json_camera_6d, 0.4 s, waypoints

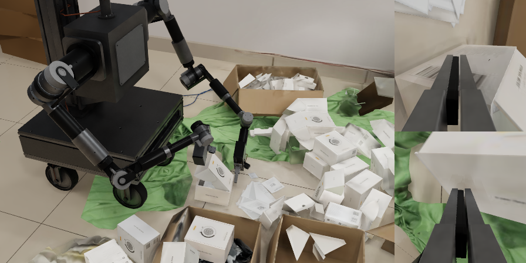R 34 107 1952, 12 43 89, -19 89 -41, 0. L 177 222 2028, -20 88 -42, -12 -45 -88, 0. Camera 1387, 0 -83 -56
{"right": {"position": [0.034, 0.107, 1.952], "rotation": [0.974, 0.122, -0.188, -0.191, 0.893, -0.408], "gripper": 0.000}, "left": {"position": [0.177, 0.222, 2.028], "rotation": [0.973, 0.124, -0.194, -0.119, -0.450, -0.885], "gripper": 0.000}}

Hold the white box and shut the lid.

{"right": {"position": [0.022, 0.119, 1.963], "rotation": [0.976, 0.114, -0.187, -0.183, 0.892, -0.413], "gripper": 0.000}, "left": {"position": [0.171, 0.224, 2.031], "rotation": [0.972, 0.123, -0.198, -0.121, -0.457, -0.881], "gripper": 0.000}}
